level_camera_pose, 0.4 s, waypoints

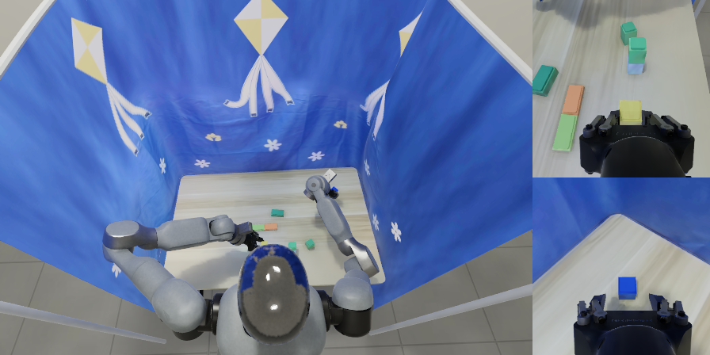R 342 1320 745, 42 82 38, 67 0 -74, 66. L 2 1318 454, 56 82 6, 12 -1 -99, 31. Camera 1384, 1 85 53, 100 -1 0
R585830436542582538567500426066 L500830364556582506512499401031

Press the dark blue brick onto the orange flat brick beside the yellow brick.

R585830436542582538567500426067 L494830384557582505508500400000
